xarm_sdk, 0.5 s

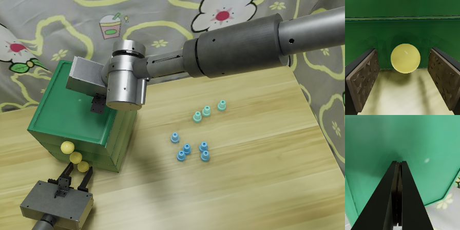R 549 160 246, 32 33 -89, 27 87 42, 0. L 449 258 48, 81 -40 -43, -44 -90 1, 49. Camera 132 64 897, 45 -10 -89, -22 -98 0
right.set_servo_cartesian([549.0, 160.2, 246.1, 154.6, 11.1, 157.5])
right.set_gripper_position(0)
left.set_servo_cartesian([449.2, 258.4, 48.5, 179.3, -64.6, -25.7])
left.set_gripper_position(539)

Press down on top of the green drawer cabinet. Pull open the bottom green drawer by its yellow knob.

right.set_servo_cartesian([550.8, 161.9, 245.8, 154.3, 11.3, 157.5])
left.set_servo_cartesian([449.4, 256.9, 42.3, 179.2, -64.4, -25.6])
left.set_gripper_position(216)
